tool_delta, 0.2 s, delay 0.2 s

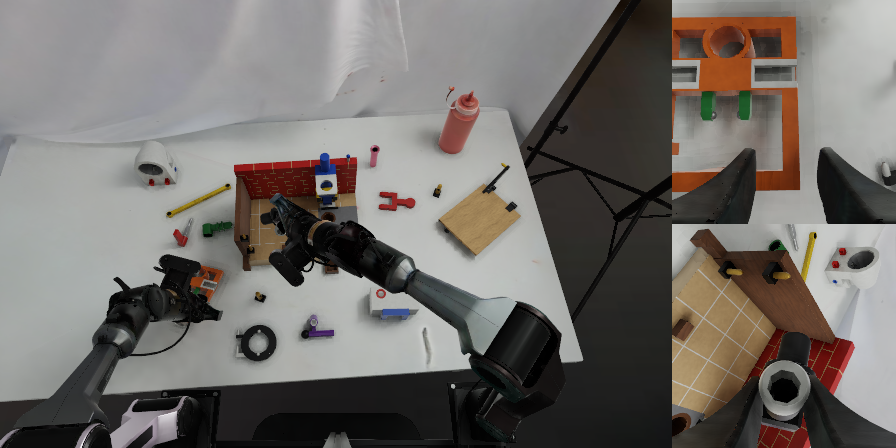R -106 723 338, -57 66 49, -52 -75 42, 24. L -304 859 216, 8 97 25, 97 -1 -26, 34. Camera 940, -1 91 42, 100 1 0

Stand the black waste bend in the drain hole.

R478502489511487464476 L500500500500500500501
